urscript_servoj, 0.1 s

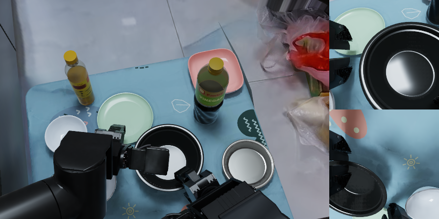R joints -40 -34 92 -115 36 65 40, 376 -55 49, 44 16 -89, 84 29 46, 8. L joints -62 27 -100 -87 -5 44 -29, 509 71 33, 41 -15 -90, -85 31 -44, 15. Camera 167 39 921, 41 -9 -91, -22 -97 0
servoj([-0.7000, -0.5976, 1.6051, -2.0087, 0.6316, 1.1393, 0.7060]) # right
rq_move(229) # right
servoj([-1.0737, 0.4706, -1.7506, -1.5204, -0.0852, 0.7759, -0.5092]) # left
rq_move(209) # left

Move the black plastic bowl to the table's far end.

servoj([-0.7394, -0.6146, 1.6214, -2.0775, 0.6580, 1.1834, 0.7605]) # right
rq_move(255) # right
servoj([-1.1242, 0.5354, -1.7494, -1.6796, -0.0887, 0.8607, -0.5539]) # left
rq_move(206) # left
